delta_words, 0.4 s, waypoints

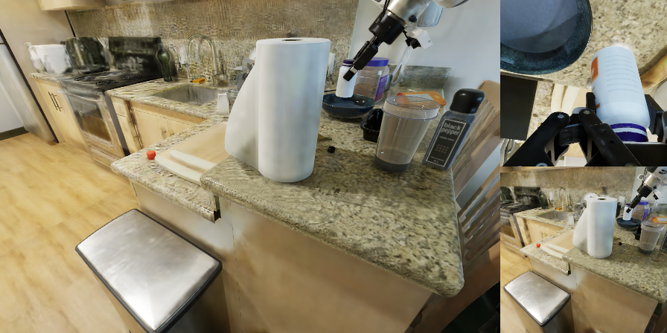R 291 146 736, -49 85 17, -34 -1 -94, 50. Camera 310, -1 53 85, 100 3 0

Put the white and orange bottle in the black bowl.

R right 45 down 34 away 93 tipaway 1 cw 27 close 40
